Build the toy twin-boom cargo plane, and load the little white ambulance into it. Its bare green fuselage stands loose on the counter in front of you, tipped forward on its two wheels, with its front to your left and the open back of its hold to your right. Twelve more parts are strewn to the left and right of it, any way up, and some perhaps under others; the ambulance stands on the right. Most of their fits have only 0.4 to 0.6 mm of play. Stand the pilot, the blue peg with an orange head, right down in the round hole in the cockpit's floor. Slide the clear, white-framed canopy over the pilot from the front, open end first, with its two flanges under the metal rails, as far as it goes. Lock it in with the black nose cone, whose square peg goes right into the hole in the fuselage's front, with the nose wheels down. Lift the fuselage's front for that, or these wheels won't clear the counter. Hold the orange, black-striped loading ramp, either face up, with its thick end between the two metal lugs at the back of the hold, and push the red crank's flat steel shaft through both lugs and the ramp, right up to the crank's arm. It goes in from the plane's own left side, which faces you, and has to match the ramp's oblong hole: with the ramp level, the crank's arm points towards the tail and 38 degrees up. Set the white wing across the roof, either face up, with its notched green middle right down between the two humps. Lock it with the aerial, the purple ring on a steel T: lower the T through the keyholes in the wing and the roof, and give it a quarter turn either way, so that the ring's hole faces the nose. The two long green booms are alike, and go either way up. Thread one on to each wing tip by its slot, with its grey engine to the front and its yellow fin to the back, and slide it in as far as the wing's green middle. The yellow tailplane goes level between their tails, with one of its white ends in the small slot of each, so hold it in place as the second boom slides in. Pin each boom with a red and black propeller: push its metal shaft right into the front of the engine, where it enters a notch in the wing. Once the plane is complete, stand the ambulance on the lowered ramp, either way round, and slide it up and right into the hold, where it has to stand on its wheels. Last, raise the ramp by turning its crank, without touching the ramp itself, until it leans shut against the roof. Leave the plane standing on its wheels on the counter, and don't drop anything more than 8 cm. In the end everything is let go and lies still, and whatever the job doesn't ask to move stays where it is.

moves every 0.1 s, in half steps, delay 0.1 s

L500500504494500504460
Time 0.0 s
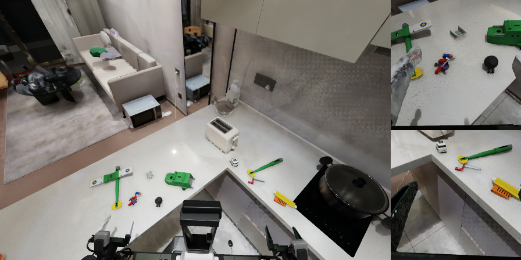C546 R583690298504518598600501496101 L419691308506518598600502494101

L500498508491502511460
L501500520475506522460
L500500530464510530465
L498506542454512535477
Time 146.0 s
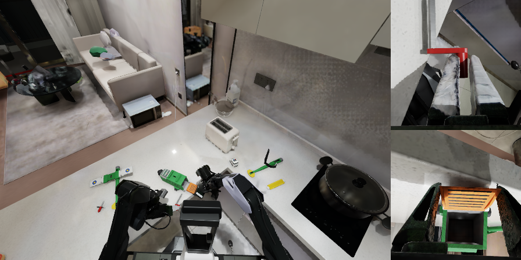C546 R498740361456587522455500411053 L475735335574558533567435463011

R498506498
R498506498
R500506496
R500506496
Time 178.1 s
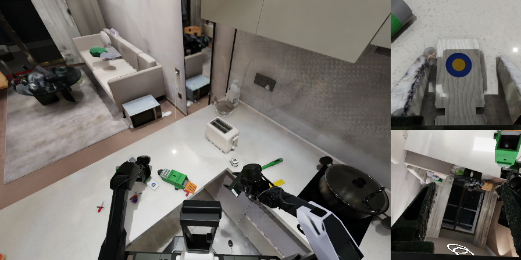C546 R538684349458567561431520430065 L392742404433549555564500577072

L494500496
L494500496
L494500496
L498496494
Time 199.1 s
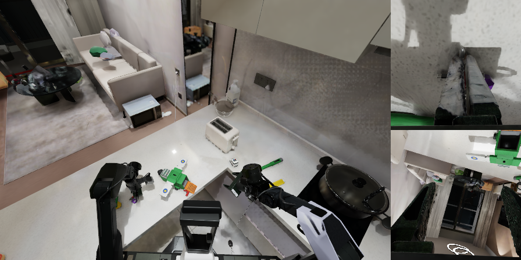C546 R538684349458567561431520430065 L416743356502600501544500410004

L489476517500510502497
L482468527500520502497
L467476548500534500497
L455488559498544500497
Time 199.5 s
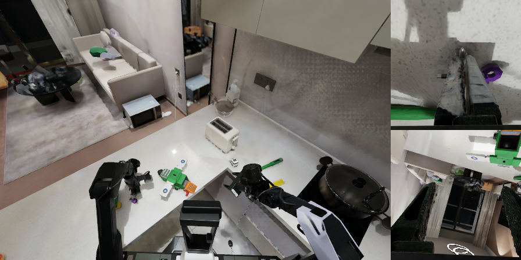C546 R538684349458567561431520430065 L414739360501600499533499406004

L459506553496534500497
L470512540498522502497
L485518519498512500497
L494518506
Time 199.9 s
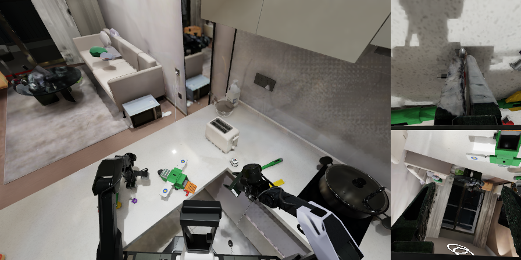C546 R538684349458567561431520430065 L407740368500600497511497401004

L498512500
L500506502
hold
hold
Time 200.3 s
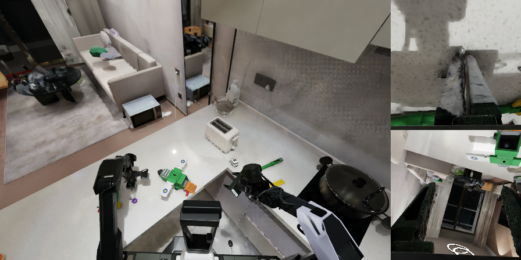C546 R538684349458567561431520430065 L407743368500600496510496401004

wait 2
L500498500502500500540
L500498500502500500540
L500498502502500500535
L500500500500500500515
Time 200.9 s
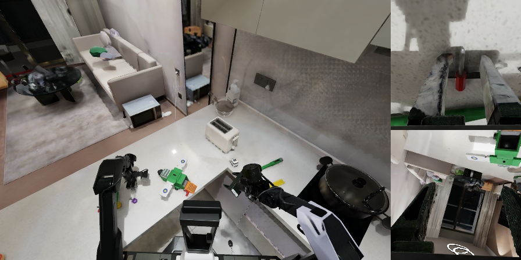C546 R538684349458567561431520430065 L407743368500600497510497401038

hold
hold
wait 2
L500492502
L500484502
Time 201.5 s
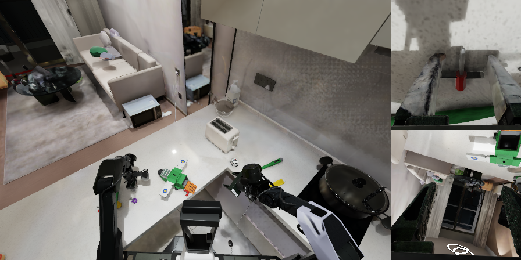C546 R538684349458567561431520430065 L407743368500600497510497401047

L500462502
L502442502502502502500
L506414492507510510500
L509398479507516516500
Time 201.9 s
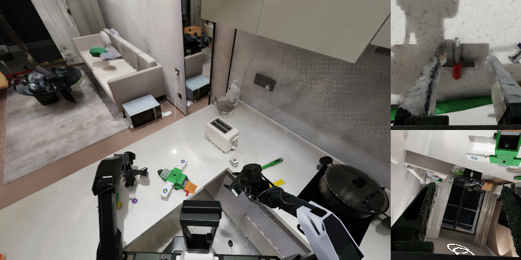C546 R538684349458567561431520430065 L406736368499600496509496401047

L521400457510530527500
L529410440512540537500
L538458426512546541500
L540502424513548543500
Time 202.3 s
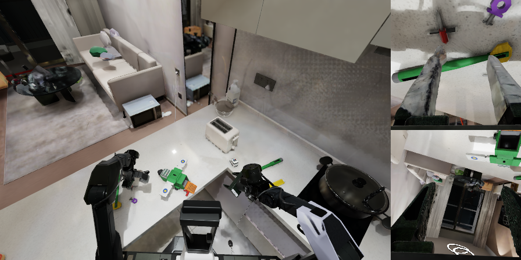C546 R538684349458567561431520430065 L409719359478597505489502401047

L536554426508542538500
L530582432504536532500
L517570453501522520500
L512552467499514512500
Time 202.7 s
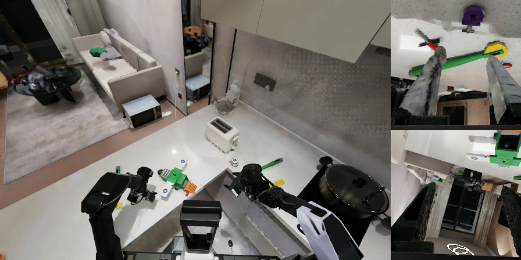C546 R538684349458567561431520430065 L414728348458588520463503407047

L505524490500506506500
L506508496
hold
hold
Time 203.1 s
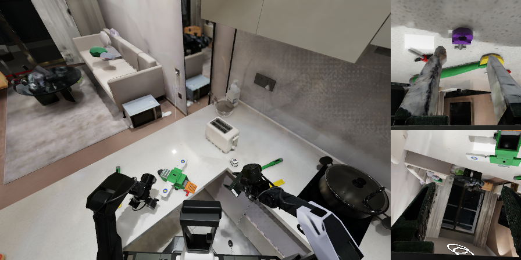C546 R538684349458567561431520430065 L415733345456587521460502409047

hold
hold
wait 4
L496510502500502498500
L492518502
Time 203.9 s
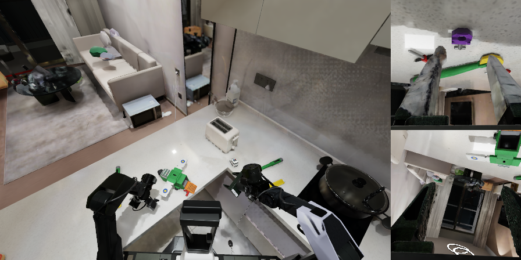C546 R538684349458567561431520430065 L415733345455587522459501409047

L484532505496504496500
L478540505494504496500
L478540505
L482534503
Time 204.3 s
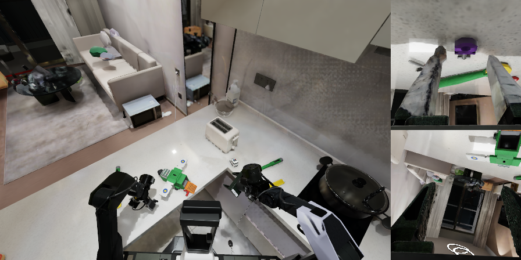C546 R538684349458567561431520430065 L413738347458588522456501410047

L488524503
L490516503
L494508500
L496504500
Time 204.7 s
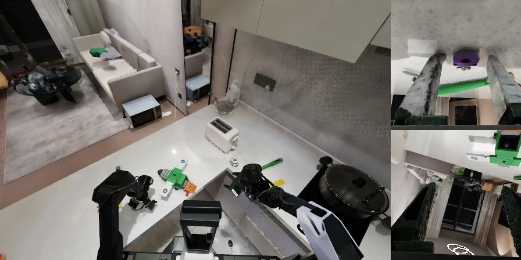C546 R538684349458567561431520430065 L411742348457588521456500410047

hold
hold
L498502498500500500466
L498502498500500500466
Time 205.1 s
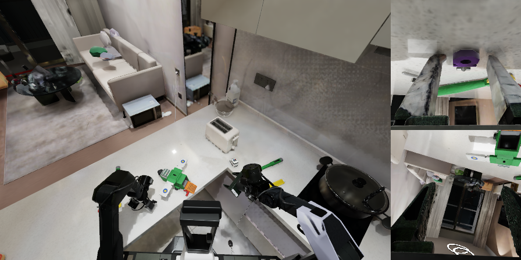C546 R538684349458567561431520430065 L411742347457588521456500410041

L500502500500500498478
L500502502500500498488
L500502500500500498488
L502502500500500500488
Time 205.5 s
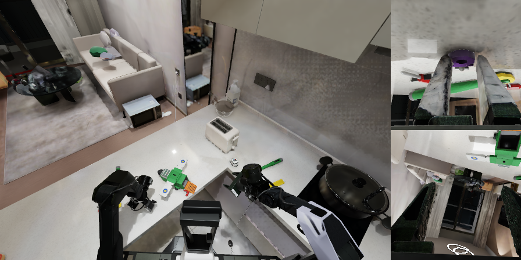C546 R538684349458567561431520430065 L411742347457588521456500410026

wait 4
L500494500
L500484500
L508452504504496494490
L517420509505492488490
L530384526515484479490
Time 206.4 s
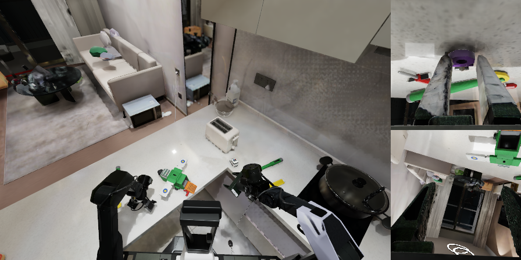C546 R538684349458567561431520430065 L412739346460590518458499409026

L540368532520478471490
L548364533522474465490
L552364535522472461490
L556370539523470457490
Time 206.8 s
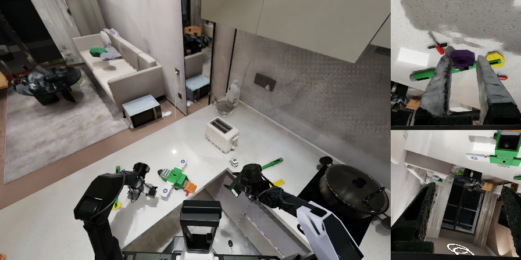C546 R538684349458567561431520430065 L420718351477595520476515404026

L560376538525466454490
L564390536525464452490
L566400536525464450490
L568424534525464450490
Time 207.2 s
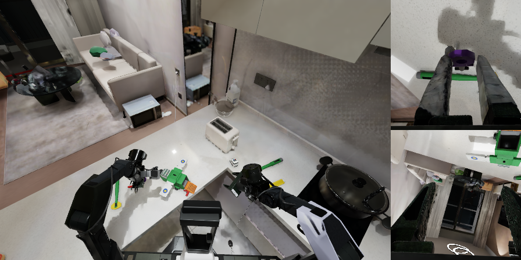C546 R538684349458567561431520430065 L433698358503595531510531405026

L568440534525464450490
L568466530523464449490
L566486528523464449490
L564510524521464453490
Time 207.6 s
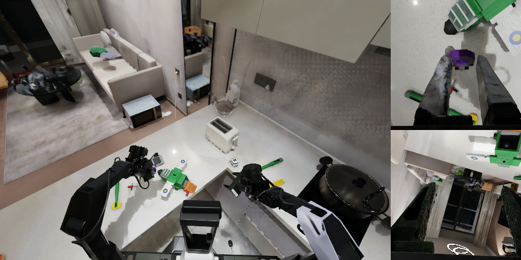C546 R538684349458567561431520430065 L447689366526583550548533419026

L561524522521466455490
L557540521520470459490
L553552519516472461490
L547568515512474465490
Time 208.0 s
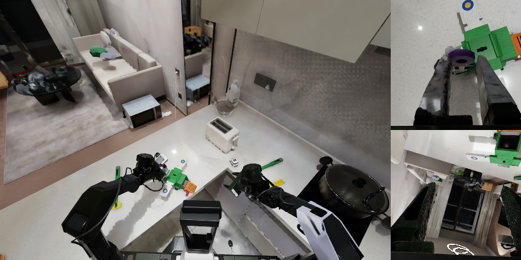C546 R538684349458567561431520430065 L459693372536563568576523439025

L543576513512476469490
L533576508509482477490
L524576505505488484490
L510552501502492492490
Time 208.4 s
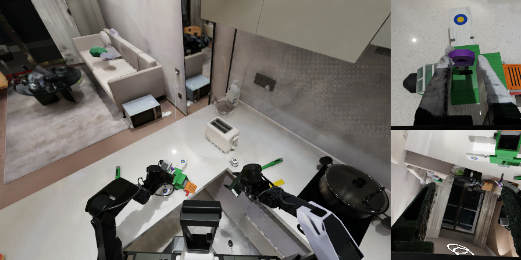C546 R538684349458567561431520430065 L467707376538549578587509452025

L502532500
L500506500
L498494502
L498492500
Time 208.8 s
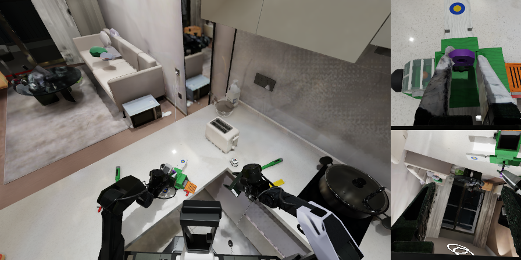C546 R538684349458567561431520430065 L468713376538549579588507453025

L498492502
L498492502
L498492502
L498492500
L498494500
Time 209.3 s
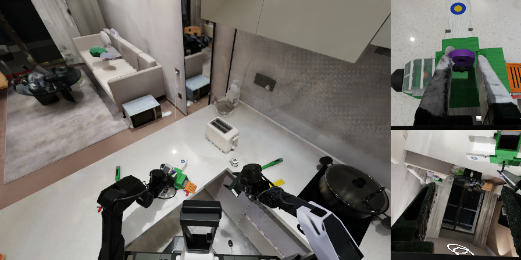C546 R538684349458567561431520430065 L468713376537549579588508454025

L500494500
hold
hold
hold
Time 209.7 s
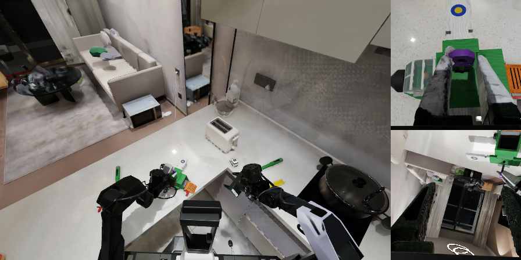C546 R538684349458567561431520430065 L468713376537548579589508454025

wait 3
L500504500500496500490
L500508500
L502512498
L500518498
L500516498
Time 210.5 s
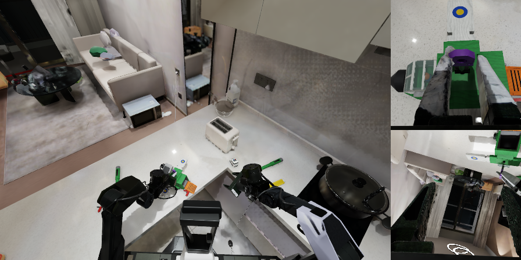C546 R538684349458567561431520430065 L468713376535548581589508456025

L500512498
L500506500
L500506500
L500506500
L500506498
L500506498
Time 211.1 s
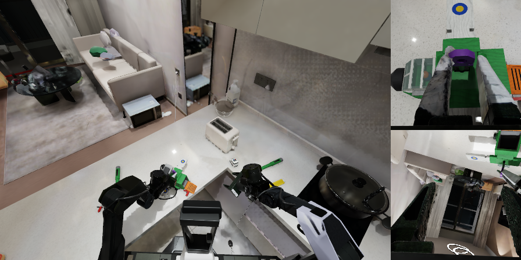C546 R538684349458567561431520430065 L468714376535548580589508456025

hold
hold
hold
hold
L500500502
L502500502
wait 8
L498500500500498500507
L498500502
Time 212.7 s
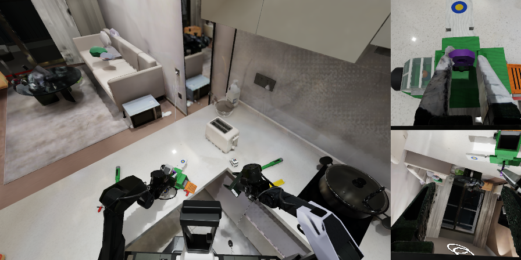C546 R538684349458567561431520430066 L468714376535548580590508456025

L500504500
L500508498
L498512498
L498514498
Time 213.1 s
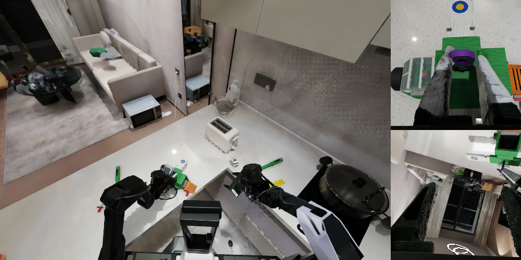C546 R538684349458567561431520430066 L468715376535548580590508456026

L498514500
L498512500
L498506500
hold
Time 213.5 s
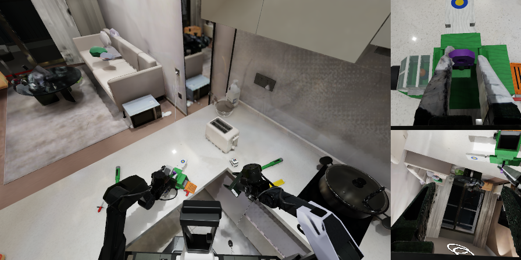C546 R538684349458567561431520430066 L468717376535548580590508456026

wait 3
L498502500
L498506500
L498512500
L498516498
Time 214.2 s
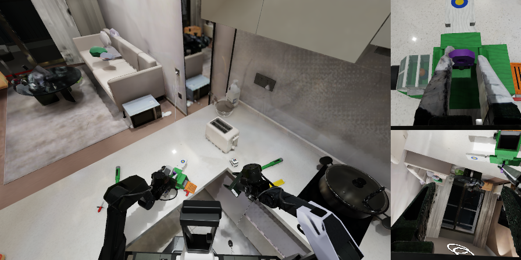C546 R538684349458567561431520430066 L468718376535548580590508457026

L498518500
L498518500
L498516500
L498512500
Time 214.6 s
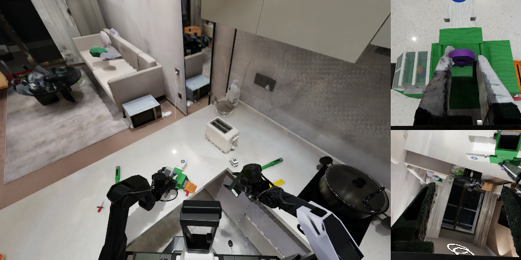C546 R538684349458567561431520430066 L468720376535548581590508457026

L498510500
L498510500
L498510498
L498510498
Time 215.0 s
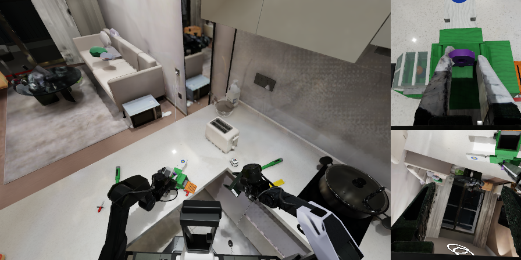C546 R538684349458567561431520430066 L468720376535547581590508457026

L500510500
L500510500
L498510498
L498510498
L498508498
L498508498
L498508498
L498508498
L498508498
L498508498
L498506498498510500490
L498504498498520500490
L496502500498538500490
L496502500500552500490
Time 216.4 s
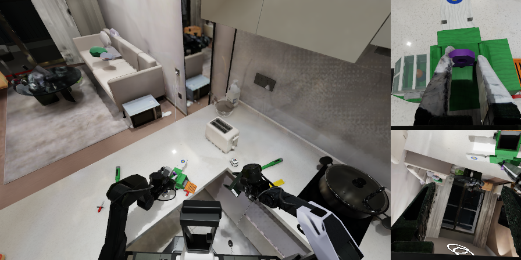C546 R538684349458567561431520430066 L468720376544546577584507447025

L492502498498560500490
L490502501498560502490
L490502503496558502490
L490502505498556502490
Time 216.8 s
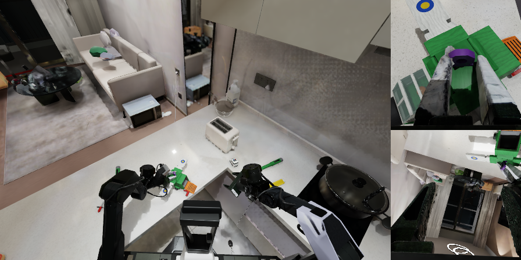C546 R538684349458567561431520430066 L468720376572546551554508416025

L492502502498552502490
L492502504498546502490
L494502504496530502490
L494504504496516502490
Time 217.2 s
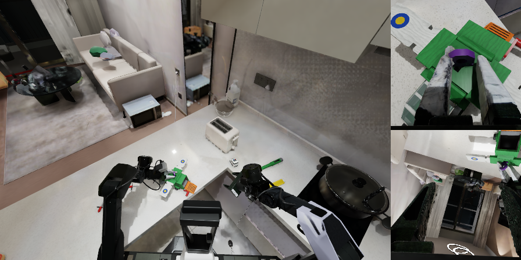C546 R538684349458567561431520430066 L468720376586547522520508402025

L494502502
L494502502
L494502502
L494502502
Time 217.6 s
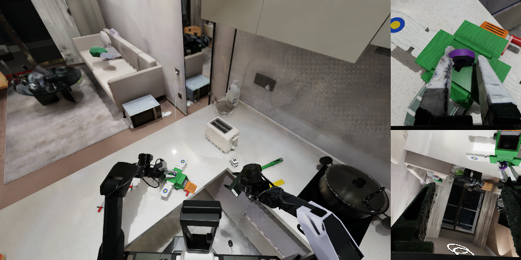C546 R538684349458567561431520430066 L468720376587547516515507401025

L494502502
L494502502
L494502502
L494502502
L494502502
L494502502
L496502502
L496502500
L496502500
L496502500
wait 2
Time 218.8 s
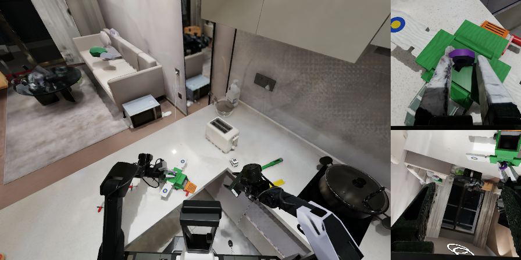C546 R538684349458567561431520430066 L468720376586547516515507401025

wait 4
L498502500500498500522
L498502500500498500522
L506494498502504496515
L516490495502506496500
